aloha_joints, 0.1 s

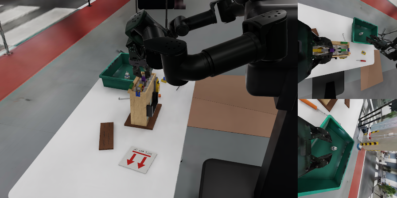R joints -50 -60 65 -76 -65 19 12, 614 -363 108, 69 33 -64, 42 -91 0, 50. L joints -81 33 -77 -103 35 63 -50, 469 -3 224, 1 -45 -89, -100 -2 -1, 18. Camera 152 1109 837, 21 -82 -54, -97 -25 0
[-1.420, 0.574, -1.341, -1.805, 0.612, 1.092, -0.874, 0.19, -0.880, -1.051, 1.133, -1.330, -1.139, 0.334, 0.213, 0.54]

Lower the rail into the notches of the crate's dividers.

[-1.409, 0.573, -1.345, -1.799, 0.607, 1.086, -0.865, 0.05, -0.880, -1.051, 1.133, -1.330, -1.139, 0.334, 0.213, 0.55]
